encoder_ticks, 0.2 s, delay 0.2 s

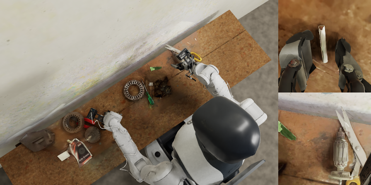R joints -89 -75 91 -127 -75 1 63, 460 -242 160, 82 12 -56, 15 -99 1, 120. L joints 74 -74 -87 -95 78 34 -80, 446 355 10, 34 19 -92, 50 -87 1, 28. Camera 251 209 1456, 13 -10 -99, -58 -81 0
1037,1194,3082,600,1195,2055,2769,120,2890,1201,1061,968,2940,2430,1135,28

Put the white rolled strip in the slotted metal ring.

1037,1194,3082,600,1195,2055,2769,120,2887,1213,1073,975,2929,2438,1142,28
